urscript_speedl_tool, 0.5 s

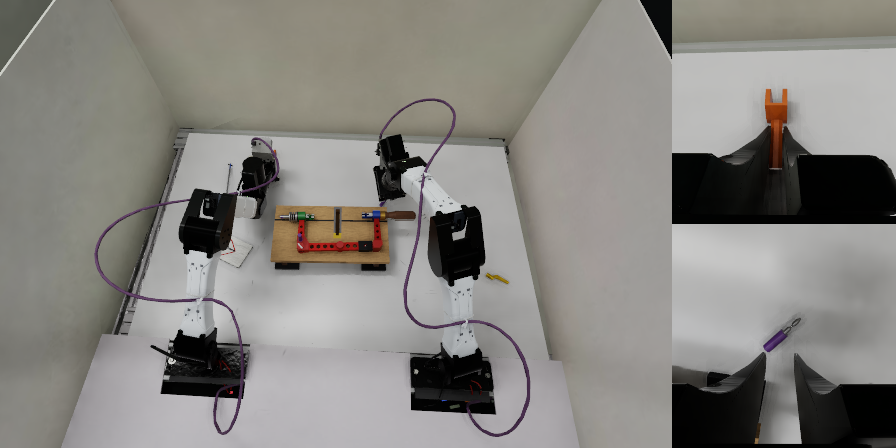R 154 940 597, -8 89 44, 98 0 18, 26. L -216 966 752, 9 21 97, 100 0 -10, 10. Camera 984, 0 88 47, 100 0 0

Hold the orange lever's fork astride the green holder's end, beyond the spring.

speedl(in_tool([-0.014, 0.012, -0.007, -0.39, -0.06, 0.81]), a=5) # right
rq_move(174) # right
speedl(in_tool([0.000, 0.000, 0.000, 0.00, 0.00, 0.00]), a=5) # left
rq_move(255) # left
